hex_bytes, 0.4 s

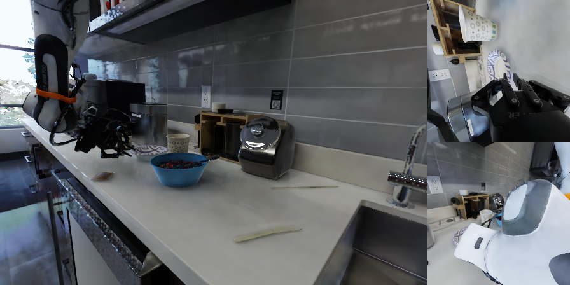R -320 222 798, 66 57 50, -45 82 -34, 24. Camera 262, 1 21 98, 100 -3 0

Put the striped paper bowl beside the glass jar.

8028078AB800800800BB6
